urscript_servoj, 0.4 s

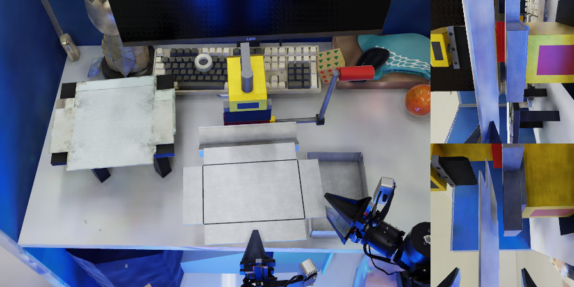R joints 1 100 27 75 -51 91, 376 -162 162, 63 77 0, 0 0 -100, 44. L joints -68 116 49 75 -67 97, 313 -21 166, 100 0 1, 1 -2 -100, 2. Camera 3 3 1011, 52 5 -85, -2 -100 -7
servoj([0.0193, 1.7439, 0.4788, 1.3099, -0.8834, 1.5876]) # right
rq_move(126) # right
servoj([-1.1915, 2.0306, 0.8540, 1.3080, -1.1760, 1.6911]) # left
rq_move(249) # left

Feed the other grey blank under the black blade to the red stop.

servoj([0.0903, 1.8114, 0.5455, 1.3158, -0.8095, 1.5877]) # right
rq_move(175) # right
servoj([-1.1942, 2.0507, 0.8530, 1.3004, -1.1833, 1.6936]) # left
rq_move(255) # left
